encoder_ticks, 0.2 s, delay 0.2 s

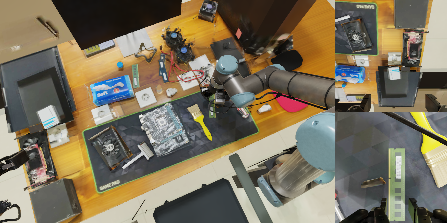R joints 94 -76 125 -139 -90 28, 447 -258 30, 0 0 -100, 40 92 0, 40. L joints 71 -127 112 -103 -82 -17, 371 476 438, 50 -2 -87, 0 100 -2, 88. Camera 126 109 1082, 30 -13 -95, -38 -92 0
3117,1185,3474,465,1023,2362,40,2857,598,3320,874,1117,1859,88

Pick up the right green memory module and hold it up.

3114,1203,3480,439,1024,2357,40,2857,598,3320,874,1117,1859,88
